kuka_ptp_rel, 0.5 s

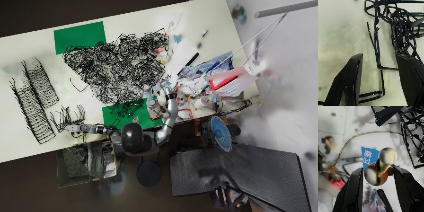R joints -89 -50 65 50 -10 -12 71, 406 -223 120, 28 -2 -96, 92 30 26, 31. L joints -46 29 75 12 10 47 17, 182 544 87, 13 87 -49, 99 -12 5, 35. Camera 77 -130 1133, 16 -3 -99, -18 -98 0

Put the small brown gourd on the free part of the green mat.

R: PTP_REL {A1 3.26, A2 -12.92, A3 -4.94, A4 -4.38, A5 4.09, A6 -24.91, A7 -7.90}
R: GRIP(0.0)
L: GRIP(35.4)
